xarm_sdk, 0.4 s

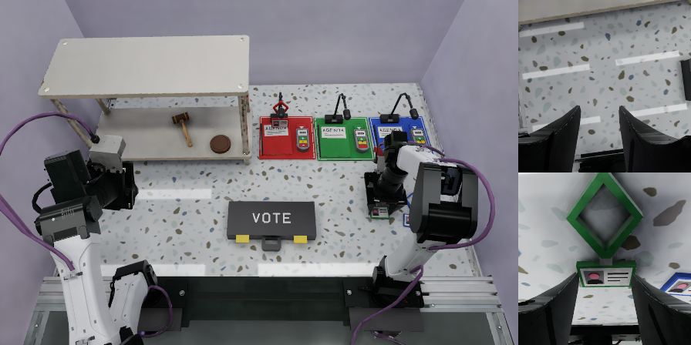R 235 -339 13, -2 0 -100, -7 -100 0, 54. L 193 321 244, 74 -9 -67, -13 -99 0, 43. Camera -176 -5 964, 49 2 -87, 0 -100 -2
right.set_servo_cartesian([235.0, -339.1, 12.8, 179.8, 1.0, -3.9])
right.set_gripper_position(526)
left.set_servo_cartesian([192.8, 321.5, 243.9, -179.7, -47.8, -7.6])
left.set_gripper_position(418)

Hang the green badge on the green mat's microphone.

right.set_servo_cartesian([258.1, -330.9, 63.1, 179.3, -8.9, -2.2])
right.set_gripper_position(129)
left.set_servo_cartesian([192.8, 321.5, 244.1, -179.7, -47.9, -7.6])
left.set_gripper_position(420)
